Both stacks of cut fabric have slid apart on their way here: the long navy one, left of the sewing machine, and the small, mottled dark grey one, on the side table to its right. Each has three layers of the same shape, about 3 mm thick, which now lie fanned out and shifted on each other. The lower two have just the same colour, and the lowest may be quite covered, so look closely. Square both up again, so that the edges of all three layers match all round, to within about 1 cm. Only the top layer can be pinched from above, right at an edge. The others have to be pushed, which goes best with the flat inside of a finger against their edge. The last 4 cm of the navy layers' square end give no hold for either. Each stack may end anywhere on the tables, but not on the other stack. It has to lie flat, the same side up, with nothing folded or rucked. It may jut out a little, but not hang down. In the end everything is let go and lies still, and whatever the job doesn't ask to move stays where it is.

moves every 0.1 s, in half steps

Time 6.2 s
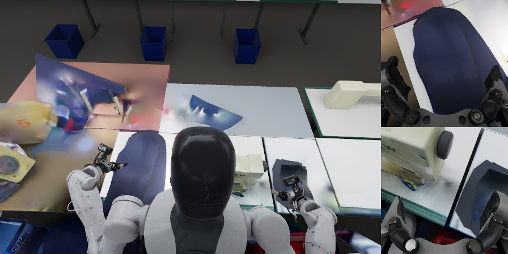C555 R618764337476557578595499530121e595717219 L398757378536557573589502454121e408745265

L502524496492494505500
L503546492487488509500
L511564487481486512500e510498475
L513570487479484512500e503494474
L513560485481490512500
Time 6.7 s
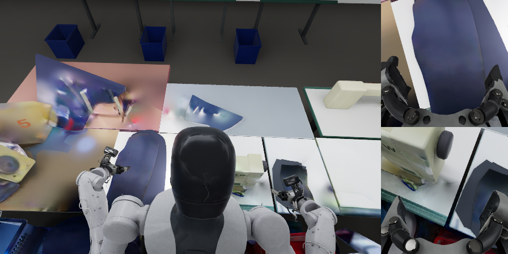C555 R618764337476557578595499530121e595717219 L398770376522570568594505465121e411746262

L515556487483490510500
L513566485481486512500
L515560487483488510500
L517558488483486510500
L513564489479484512500
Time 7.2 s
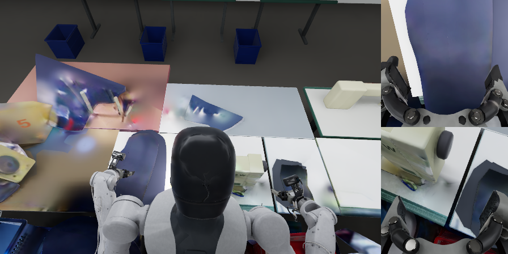C555 R618764337476557578595499530121e595717219 L399784373506581559596510476121e416748262

L517556492483488510500e505504508
L517556492483488510500e503504510
L515566487479486514500
L515556490483488510500
L519554492483488510500
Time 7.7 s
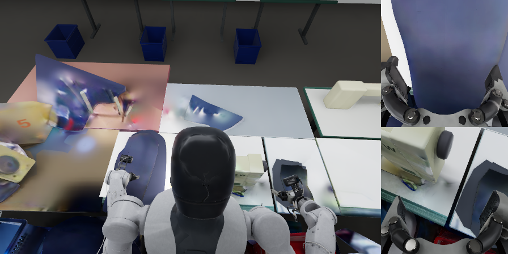C555 R618764337476557578595499530121e595717219 L402801370489590542597518487121e419750265

L513556491481486512500
L519552492483490508500
L512530497490494505500
L512524497492494505500
L512526495490492505500
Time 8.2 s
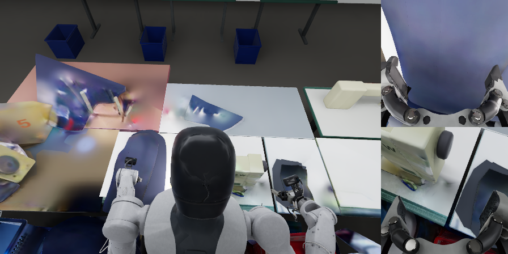C555 R618764337476557578595499530121e595717219 L403810368479593531597524493121e422752269

L514526497490494505500e502504516
L510520499494494505500e499502514
L506514497494496505500
L506512497494498503500
L506508499
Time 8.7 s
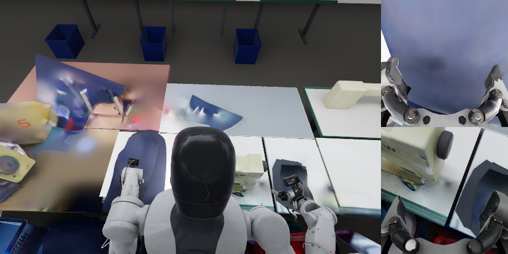C555 R618764337476557578595499530121e595717219 L405814366475594524596527496121e423753272

L506508499496498500500
L506508497496496502500
L510510499496496502500
L508508499
L506504501
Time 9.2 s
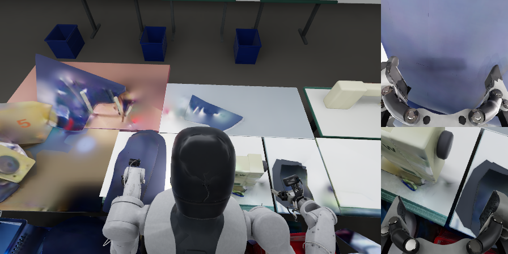C555 R618764337476557578595499530121e595717219 L407816366473594521596528497121e425753274

hold
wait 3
L500504500
L500508500
L500510500
L502510500
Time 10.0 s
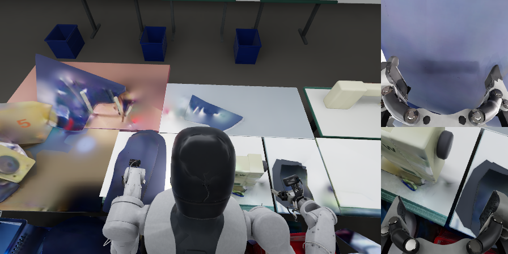C555 R618764337476557578595499530121e595717219 L407818366473594521596528497121e425753274

L500510500
L500510500
L500510500
L500500500
L500500500
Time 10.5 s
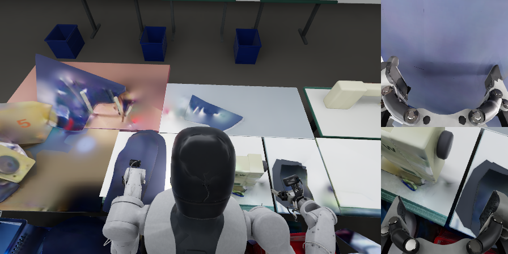C555 R618764337476557578595499530121e595717219 L407819366473594521596529498121e425753274

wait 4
L500492500
L500482500
L514484499
L526490497
L551498491
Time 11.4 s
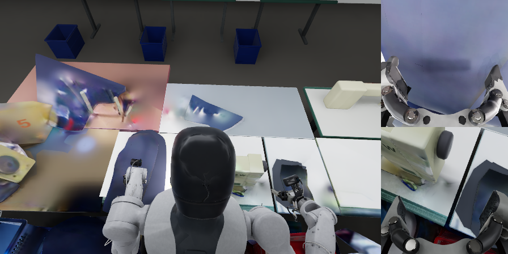C555 R618764337476557578595499530121e595717219 L410817366472594521596529498121e427754274

L567500489
L554500493
L554500493e539504492
L561500490e549504489
L573502489
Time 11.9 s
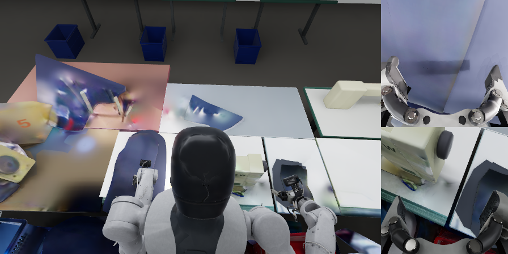C555 R618764337476557578595499530121e595717219 L424817364472594521596529498121e435755273

L569500489
L571500489
L561500490e551498489
L553500491e553496489
L553502491
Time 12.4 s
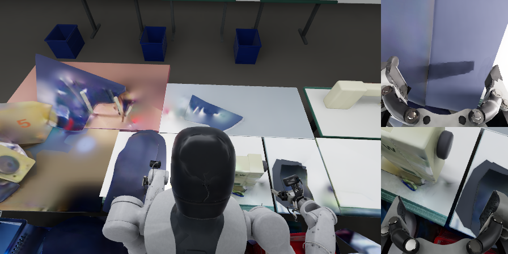C555 R618764337476557578595499530121e595717219 L440817362472594521596529498121e445755271

L535502493
L518502494
L502504496
L502508496e518496494
L500516498e518496494
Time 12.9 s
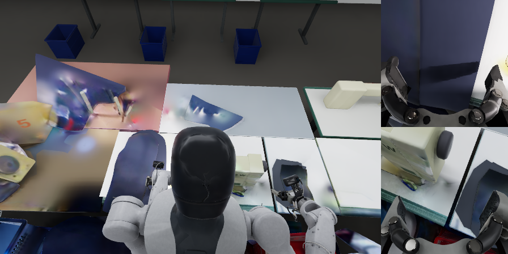C555 R618764337476557578595499530121e595717219 L444817362473594521596529497121e449754271

L500524496
L498520496
L498512496
L492504501
L486502501
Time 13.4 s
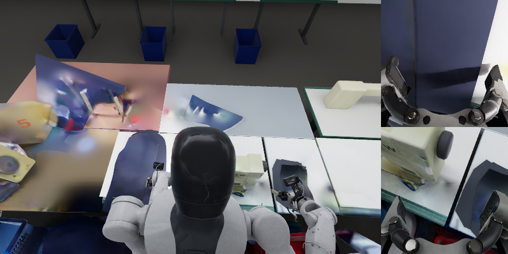C555 R618764337476557578595499530121e595717219 L444821361473594521596528497121e449754271

L474502505
L465500509
L461498512
L465498513
L473500511
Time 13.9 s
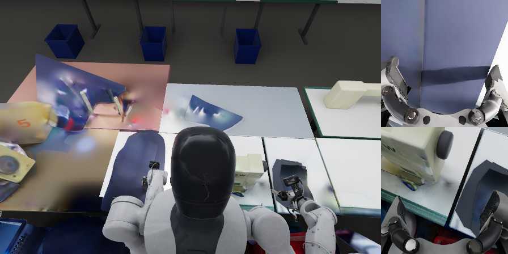C555 R618764337476557578595499530121e595717219 L437821363473594521596528497121e447755272

L479500508
L480500506e506500503
L480498506e508500503
L484498506
L486500505
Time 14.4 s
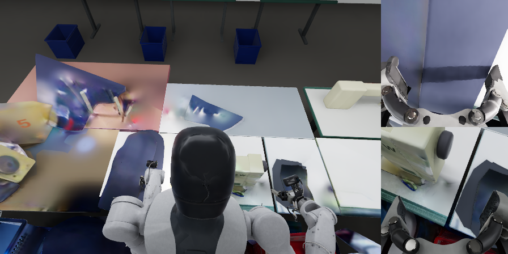C555 R618764337476557578595499530121e595717219 L433821365473594521596528497121e447755273

L490500505
L488500503
L488498503
L490498503
L494498503
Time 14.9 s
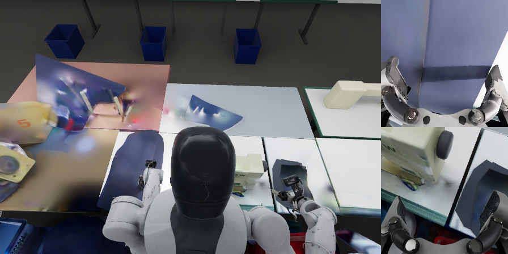C555 R618764337476557578595499530121e595717219 L432821365473594521596528497121e446755274

L496500502
L496500500
L496500500
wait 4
L503500510
L508500521
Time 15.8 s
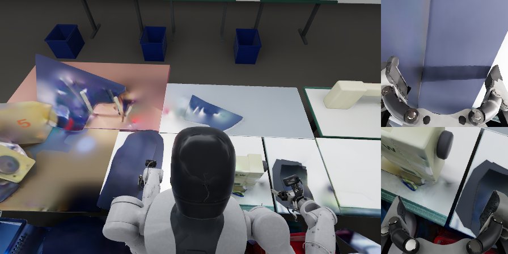C555 R618764337476557578595499530121e595717219 L431821367473594521596528497121e446755275

L507498529
L503498532
L490500525
L478500518
L481500508
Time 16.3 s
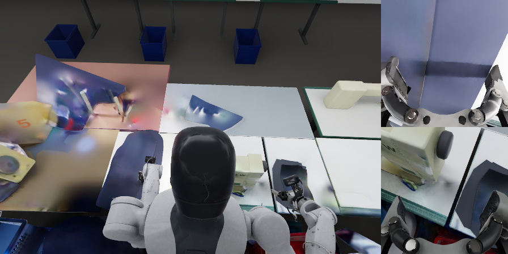C555 R618764337476557578595499530121e595717219 L429821372473594521596528497121e446756281

L485500508e509500505
L487500507e511500505
L486500505
L488500505
L490502505
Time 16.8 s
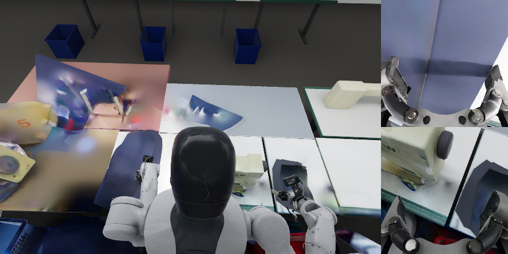C555 R618764337476557578595499530121e595717219 L426821374473594521596528497121e446756282

L488500505
L488500505
L488500505
L492500503
Le510500501
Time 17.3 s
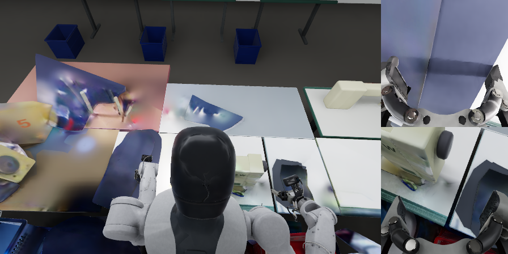C555 R618764337476557578595499530121e595717219 L424821375473594521596528497121e445756283

Le512500499
hold
hold
hold
L506488499
L510476499
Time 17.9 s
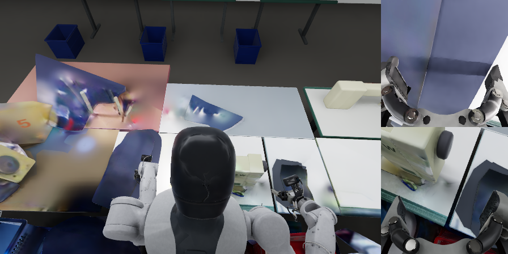C555 R618764337476557578595499530121e595717219 L424819375473594520596528498121e446756283

L502478500500504500487
L492486497496506498487
L481492492492510499471
L473490495490512499478
L472492497490514499465e496500517
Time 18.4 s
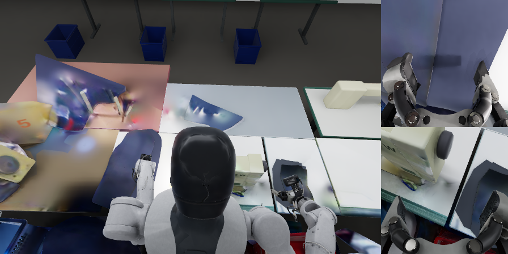C555 R618764337476557578595499530121e595717219 L421816373476595517595527487084e444756284

L470494497488516497476e500500520
L473500495488514497463
L478500496490512497475
L480498496492510499486
L488498499e513498511
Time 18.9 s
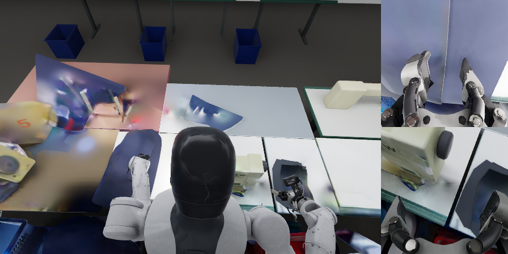C555 R618764337476557578595499530121e595717219 L416816372479597511594523474043e442756288

L490498499496504500483e521498510
L494500497496504496483
L488500497494506499489
L492500497496506498500
L492500499498504500493e513498511
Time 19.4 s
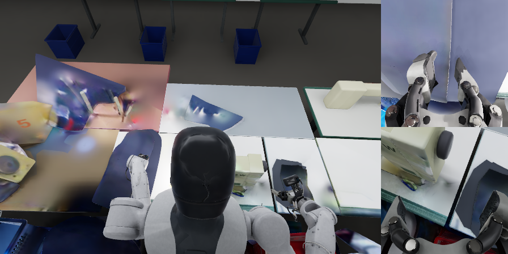C555 R618764337476557578595499530121e595717219 L414816372480598508592521468026e444756290

L490500499496504500494e515498511
hold
hold
hold
hold
L502506498
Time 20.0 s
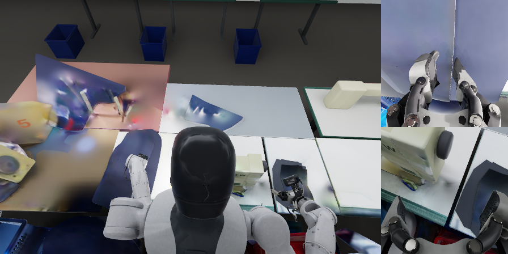C555 R618764337476557578595499530121e595717219 L413816372480598507592521466021e445755292

L502510498
L500508498
L498510496
L498512498
L498514496e510500501
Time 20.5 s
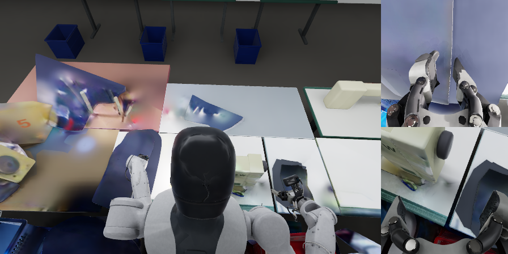C555 R618764337476557578595499530121e595717219 L413818372481598507592521466021e445755292

L498512496e512500501
L502510498
L500504500500500500479
L500502500500500500479
L500500500500498500491
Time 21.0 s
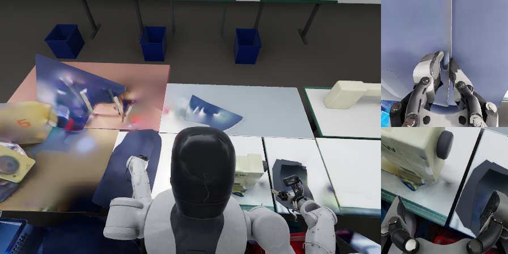C555 R618764337476557578595499530121e595717219 L413820371481598507592520466008e446755292

L500500500500498500493
L500500500500500500493
L500500500500500500493
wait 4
Le471502491
Le442504486
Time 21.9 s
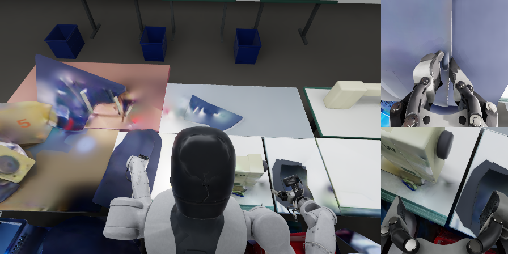C555 R618764337476557578595499530121e595717219 L414820372481598507593520468008e444755291

L494500497e426502483
L498502496e422496485
L500502496e414492488
L501504494e467498493
L501504490e463496494
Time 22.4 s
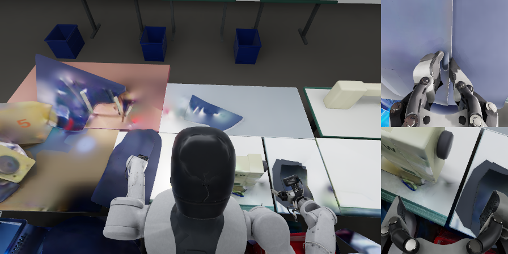C555 R618764337476557578595499530121e595717219 L412819372479598507591522465008e433755290

L512504495e489500495
L496500496e465496495
L506502499e500500498
L496500498e478496496
L506502499e508502499
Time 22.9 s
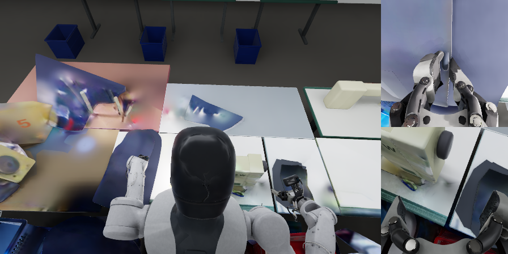C555 R618764337476557578595499530121e595717219 L414820372482598507593520468008e430755289

L494500499e486498497
L506502499e512502499
Le486498497
L506500499e512502499
L496498498e488498497
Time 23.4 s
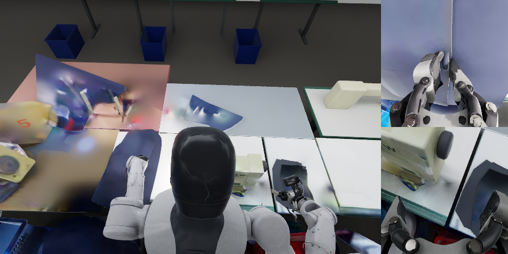C555 R618764337476557578595499530121e595717219 L412820371480598507592521466008e430755289

L504500500e514502499
L494498501e486498497
L506502501e512502501
L496500500e488498497
L506502499e514502499
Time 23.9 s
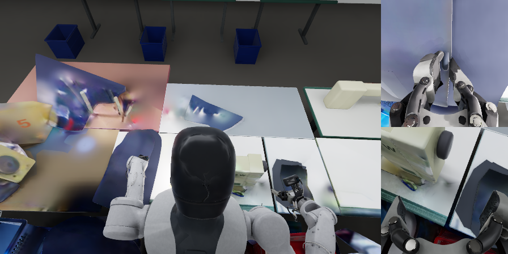C555 R618764337476557578595499530121e595717219 L413820371481598507592520467008e430755289

L494498499e488498497
L504500500e514502499
L496500500e486498497
L506502501e512502499
L494500499e488498497
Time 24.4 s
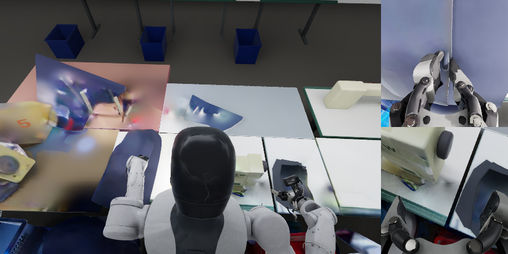C555 R618764337476557578595499530121e595717219 L412820371480598507592521466008e430755289

L504502500e514502499
L496500498e488498497
L506500499e514502499
L494498499e488498497
L504502500e512502499
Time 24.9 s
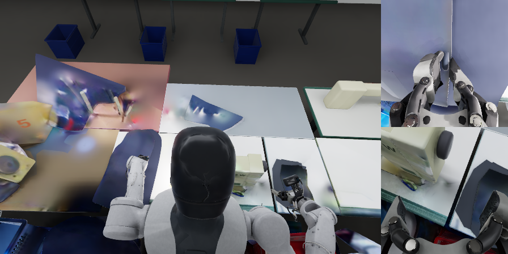C555 R618764337476557578595499530121e595717219 L414820372482598507593520468008e430755289

L496500498e486498497
L506500499e514502499
L494500499e488498497
L504502500e514502501
L496500500e486498497
